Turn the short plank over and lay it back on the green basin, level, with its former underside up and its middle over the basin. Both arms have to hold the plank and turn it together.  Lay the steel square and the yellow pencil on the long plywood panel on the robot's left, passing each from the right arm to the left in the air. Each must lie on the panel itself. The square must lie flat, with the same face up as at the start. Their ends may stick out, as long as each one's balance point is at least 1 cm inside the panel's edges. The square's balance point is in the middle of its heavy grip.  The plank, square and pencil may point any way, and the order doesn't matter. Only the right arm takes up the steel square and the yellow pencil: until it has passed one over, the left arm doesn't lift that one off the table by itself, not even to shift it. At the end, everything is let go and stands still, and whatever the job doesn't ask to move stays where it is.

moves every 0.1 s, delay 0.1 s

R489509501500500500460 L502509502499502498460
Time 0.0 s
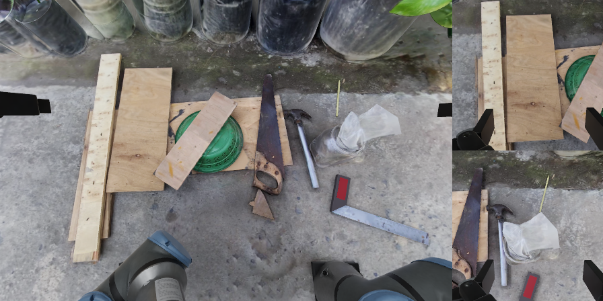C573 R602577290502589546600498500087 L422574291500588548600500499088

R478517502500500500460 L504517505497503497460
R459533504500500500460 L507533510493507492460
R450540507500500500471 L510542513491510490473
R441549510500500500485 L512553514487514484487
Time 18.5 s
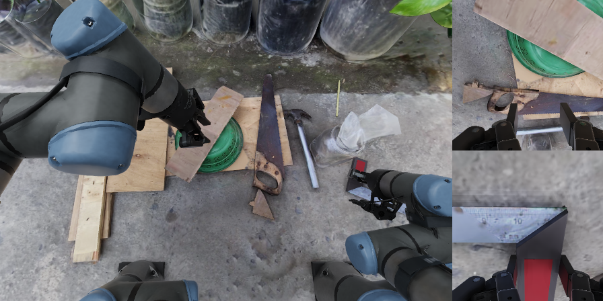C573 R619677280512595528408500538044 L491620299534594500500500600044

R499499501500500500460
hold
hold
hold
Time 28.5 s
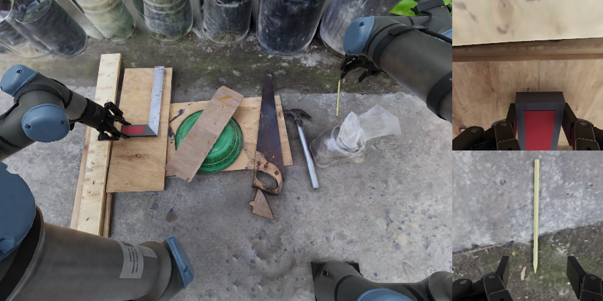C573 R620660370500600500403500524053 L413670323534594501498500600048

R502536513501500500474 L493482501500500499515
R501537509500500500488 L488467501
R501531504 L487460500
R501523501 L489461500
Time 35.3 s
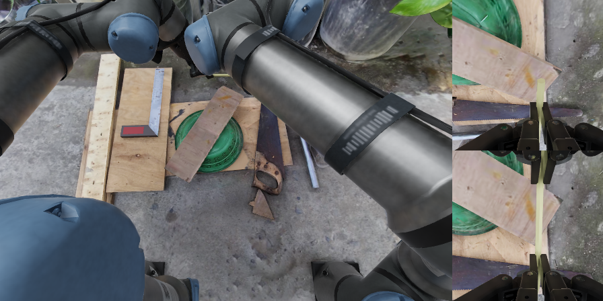C573 R514632354500600500501500600010 L492633354541591500500500600006

R500473500500500500531
R510452499500500500519 L487500500
R520442496500500500507 L474500500
R545446492 L453504490
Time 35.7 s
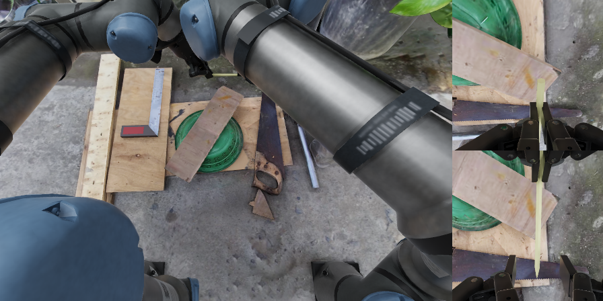C573 R516621353500600500501500600047 L489633354541591500500500600006

R561460488 L443507479
R575475486 L435513466
R574481485 L436515460
R560489488 L438518455500500501495
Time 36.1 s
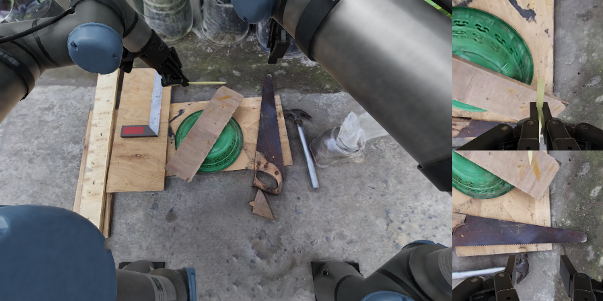C573 R537607349500600500501500600047 L469636346541591500500500600006

R546493490 L439518454500499502495
R523497495 L441520453
R511498498 L441521453
L442523453500500501495
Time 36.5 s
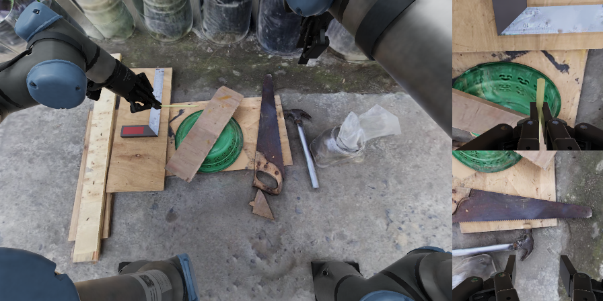C573 R552605346500600500501500600047 L447643329539592500499501600006

L442524452500499502495
L444527452
L445528452
L450531457
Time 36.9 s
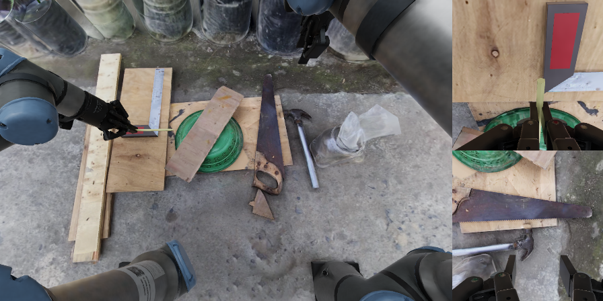C573 R552604346500600500501500600047 L427652313538593500498500600006

L456534461500500501495
L474534476
L487534487
L498527498
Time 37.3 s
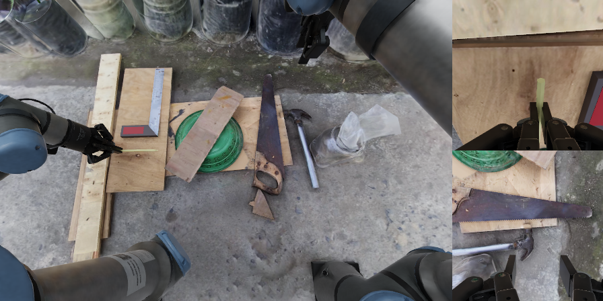C573 R552604346500600500501500600047 L413663301537593501498500600006

L499523499
L500512500
L501506499
hold
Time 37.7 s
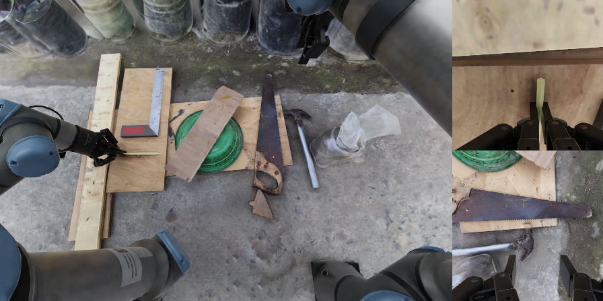C573 R552605346500600500501500600047 L412670300537593501498500600006

hold
L501501499500500500531
L501500499500500500531
L496490500500500500530
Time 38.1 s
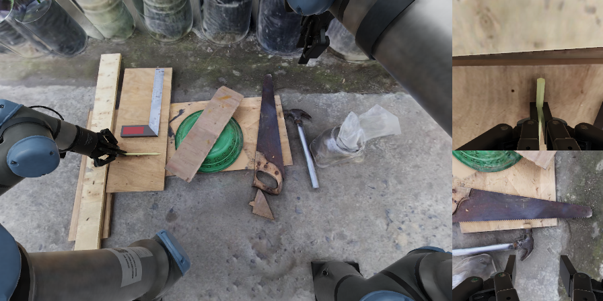C573 R552605346500600500501500600047 L412670300537593500498500600012

L491479500500500500519
L483460500500500500507
L479448500
L475436500
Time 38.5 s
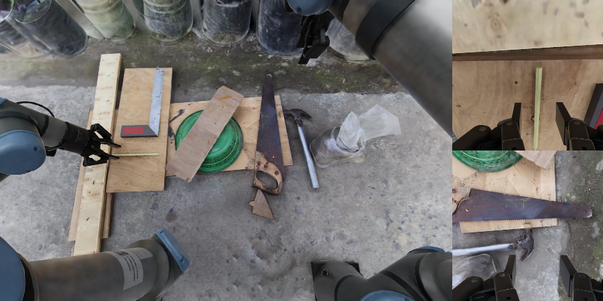C573 R552605346500600500501500600047 L409661300537593500498501600036

L475433500
L475434500
L476437501
L481451500
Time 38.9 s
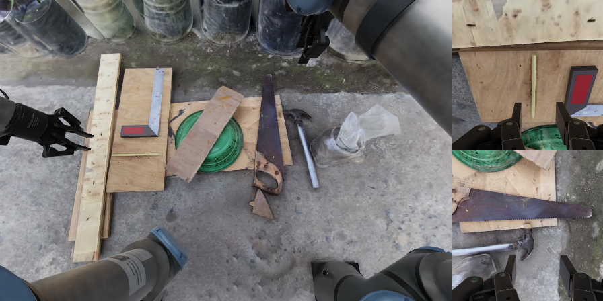C573 R552605346500600500501500600047 L400638300537593500498501600036

L486463500
L493482500
L497492500
L500499500
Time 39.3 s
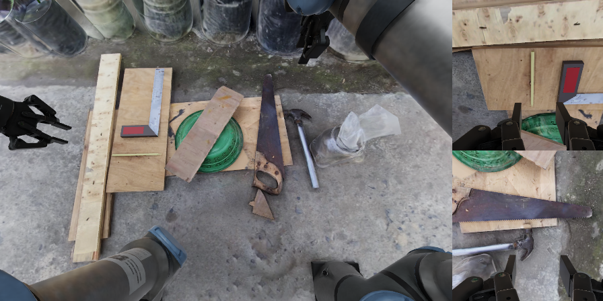C573 R552605346500600500501500600047 L396626300537593500498501600036

hold
hold
hold
hold
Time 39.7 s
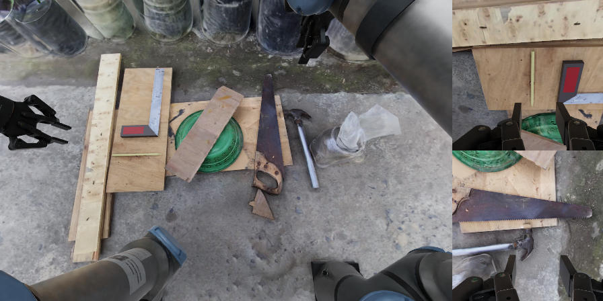C573 R552605346500600500501500600047 L396626300537593500498501600036

hold
hold
hold
hold
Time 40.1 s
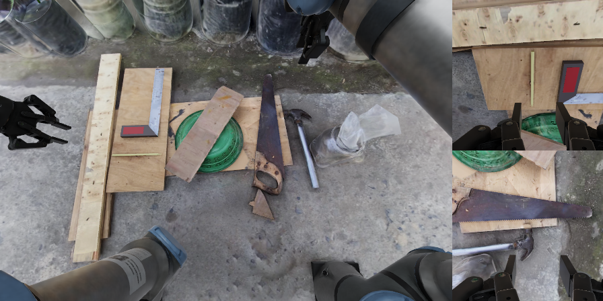C573 R552605346500600500501500600047 L396626300537593500498501600036

hold
hold
hold
hold
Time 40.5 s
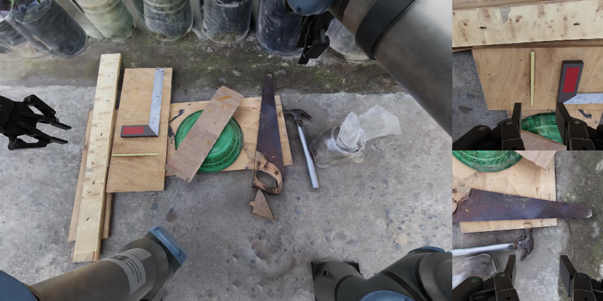C573 R552605346500600500501500600047 L396626300537593500498501600036

done
